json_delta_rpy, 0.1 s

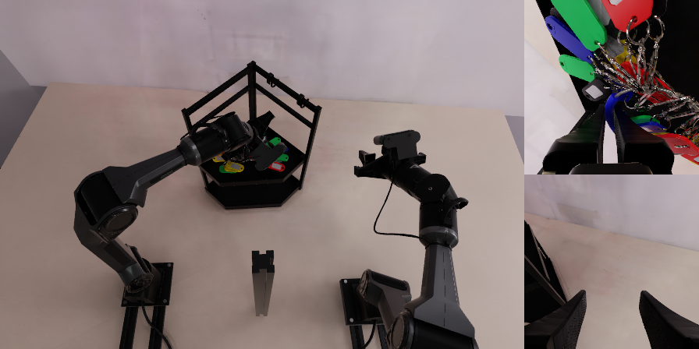R 294 -264 267, 79 26 -56, 31 -95 -1, 53. L 349 38 215, 55 -8 -83, -57 69 -45, 8. Camera -162 -24 911, 50 3 -87, 8 -100 1

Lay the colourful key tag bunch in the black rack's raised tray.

{"right": {"grip": 0.54}, "left": {"position": {"x": 1.3, "y": -0.1, "z": -4.8}, "grip": 0.00}}
